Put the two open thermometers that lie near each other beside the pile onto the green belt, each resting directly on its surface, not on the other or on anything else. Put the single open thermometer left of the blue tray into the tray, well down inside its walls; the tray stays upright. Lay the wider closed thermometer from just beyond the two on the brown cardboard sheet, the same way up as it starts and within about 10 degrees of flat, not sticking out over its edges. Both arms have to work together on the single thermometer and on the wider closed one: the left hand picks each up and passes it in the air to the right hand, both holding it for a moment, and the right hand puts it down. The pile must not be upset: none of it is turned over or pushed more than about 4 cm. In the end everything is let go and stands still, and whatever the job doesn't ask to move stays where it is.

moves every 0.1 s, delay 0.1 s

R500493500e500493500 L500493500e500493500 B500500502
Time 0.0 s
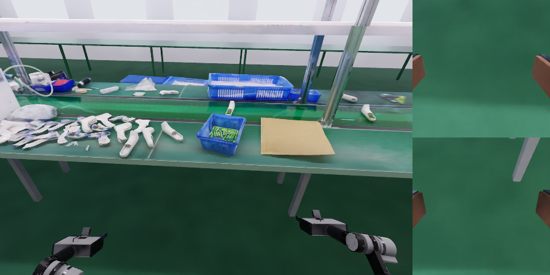C531 R614699396500565576600501500074e620664256 L377712380498564576600501502074e374667239 E500532

R500486500e500486500 L500486500e500486500
R500482500e500482500 L500482500e500482500
R500482500e500482500 L501482500e500482500
R500483500e500482500 L501483500e500482500
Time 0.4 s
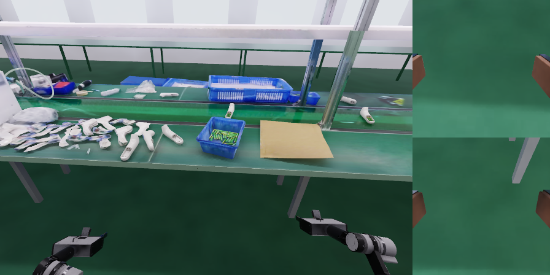C531 R619697395501565576600501497074e622664254 L382710384499564577600501499074e375666243 E500532

R500483500e500483500 L500483500e500483500
R500482500e500483500 L500482500e500483500
R500482500e500482500 L500482500e500482500
R500482500e500482500 L500482500e500482500
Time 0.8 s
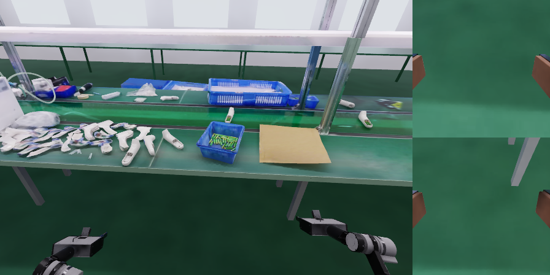C531 R617695395500565576600501499074e621661254 L380707381499564577600501501074e375664240 E500532

R500482500e500483500 L501483500e500483500
R500483500e500483500 L501483500e500483500
R500483500e500482500 L500482500e500482500
R500483500e500483500 L500483500e500483500
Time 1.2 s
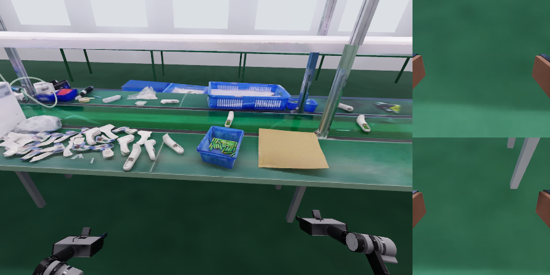C531 R618695396500565576600501499074e622662255 L381707382499564576600501501074e376665241 E500532

R500490500e500490500 L500491500e500490500
R500497500e500497500 L500497500e500497500
Re500500500 Le501500500
Re500500500 Le501500500
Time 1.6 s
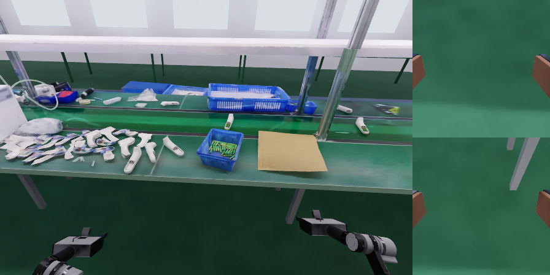C531 R618697395500565576600501500074e623664255 L380710379498564576600501502074e377666238 E500532

Re500500500 Le500500500
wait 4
R486490491498497500500 L508484505498501500500
R472480483496495499500 L515467511496501500500
R462473478495493499500 L519454517496502499500
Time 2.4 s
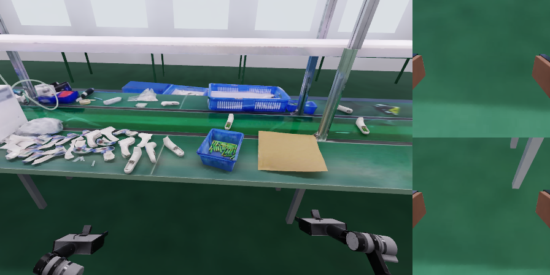C531 R612693391497568573600500503074e622664255 L383703381498567574600502501074e378666244 E500532

R457469476495492499500 L522448518495503499500
R456467476495492499500 L522445519495502500500
R456468476494492500500 L522445519496502500500
R457466478495492500500 L522445516496502499500
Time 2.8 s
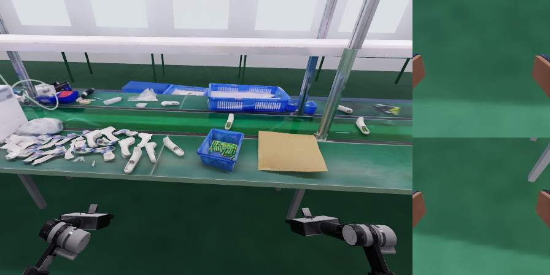C531 R593680380489575565599500516074e617664258 L393681388501574568600501498074e380663263 E500532

R457463479496492499500 L521444514496502499500
R458460483497493499500 L520442511497502500500
R460457486497493499500 L519442509497501500500
R462453490498493500500 L519442507498501500500
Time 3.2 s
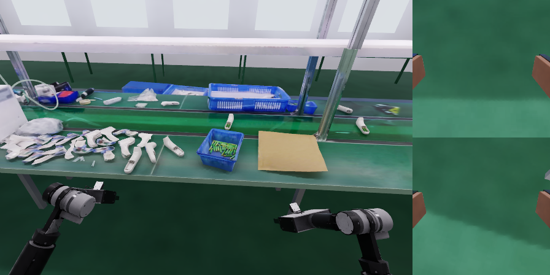C531 R575664371483580558596500527074e609660268 L401658392503578562600500496074e386654284 E500532

R463451494499493500500 L519441505499501500500
R465451496499494500500 L518443509498501500500
R466449498500494500500 L517444516
R466449498500494500500 L515457533500501500494
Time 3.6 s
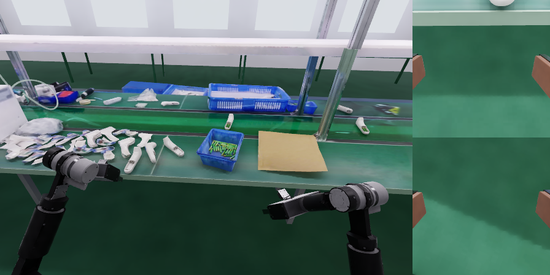C531 R559643368478581554593501537074e598652285 L409634395503580560600500494074e392641303 E500532

R466448498500494500500 L513469547501501500494
R465449497500494500500 L509481553501500500493
R465448497500494500500 L507491557501500500494
R470455498500494500500 L505493549501500500493
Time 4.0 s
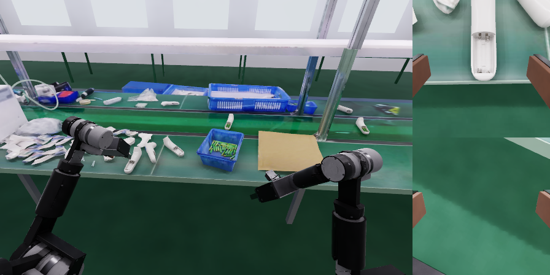C531 R543620366473582551588501547074e587637302 L414625421504579561600500493064e394626317 E500532

R473460498500495500500e484465527 L505494543501500500495e493472519
R486479499e494480516 L503496522e492484511
R497494500 L499498504
hold
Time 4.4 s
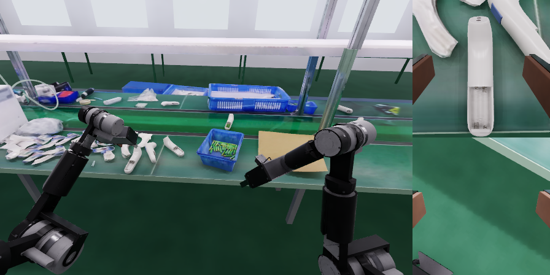C531 R538612366471582550587501550074e583629308 L415624429504579561600500493061e393619322 E500532

hold
L500512508
L501525516
L501529518
L501529518
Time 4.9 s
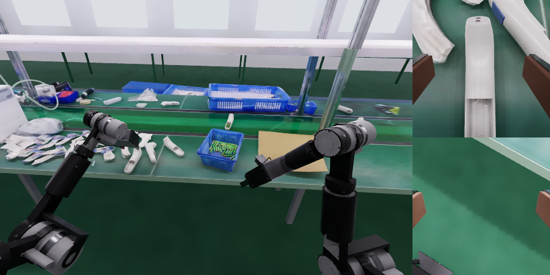C531 R538612366471582550587501549074e583629308 L416632435504579562600500493061e393620322 E500532

L500516509
L500503501
hold
hold
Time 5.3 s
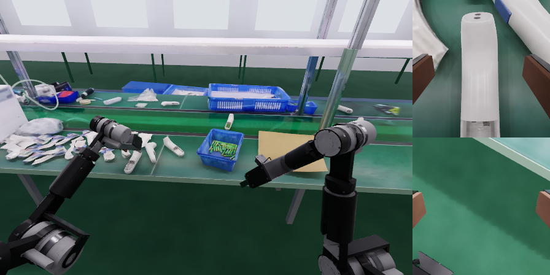C531 R538612366471582550587501549074e583629308 L416636437504579561600500493061e393620321 E500532

L500510500500499499500
L500520500
L500521500
L500517500
L500516499
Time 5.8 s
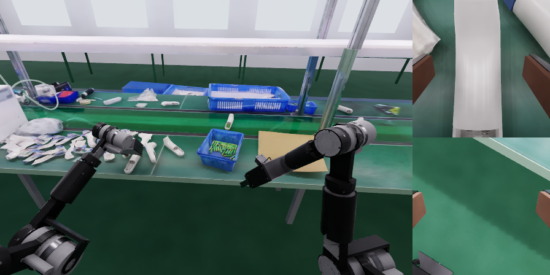C531 R538612366471582550587501549074e583629308 L416644437504579562600499494061e393623319 E500532

L500516499
L500509500500499500460
L500502500500499500460e494500500
L500500500500500500483e494499501
